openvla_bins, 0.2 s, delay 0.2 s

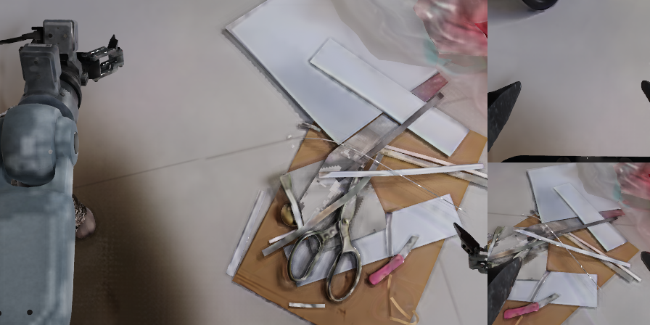R 339 65 1000, -34 -52 79, 91 -39 13, 101. L -249 -193 1088, 0 -58 82, 100 1 1, 101. Camera 1183, 0 -31 -95

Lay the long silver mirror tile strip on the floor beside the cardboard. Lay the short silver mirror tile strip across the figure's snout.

126 125 144 115 133 111 194 140 143 122 123 127 143 214
